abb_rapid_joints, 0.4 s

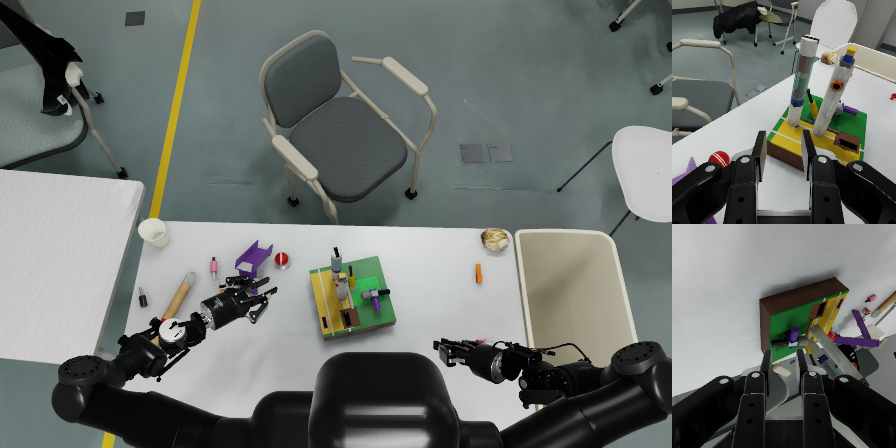R joints 85 -64 -59 118 -68 -22 10, 239 -215 202, 37 59 -72, -33 81 49, 24. L joints -41 62 -3 -92 -72 -25 20, 357 220 225, 58 -73 -36, -75 -65 11, 33. Camera 28 29 1372, 41 3 -91, 6 -100 0
T_ROB_R: MoveAbsJ [85.0,-64.3,-59.4,117.9,-68.0,-21.7,10.4], vmax, fine, tool0;
T_ROB_R: g_MoveTo 24.4;
T_ROB_L: MoveAbsJ [-41.3,62.3,-3.0,-92.5,-72.3,-25.5,20.1], vmax, fine, tool0;
T_ROB_L: g_MoveTo 33.0;

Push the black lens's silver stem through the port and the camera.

T_ROB_R: g_MoveTo 23.6;
T_ROB_L: MoveAbsJ [-36.1,66.3,-1.6,-92.0,-76.9,-27.9,15.4], vmax, fine, tool0;
T_ROB_L: g_MoveTo 34.3;
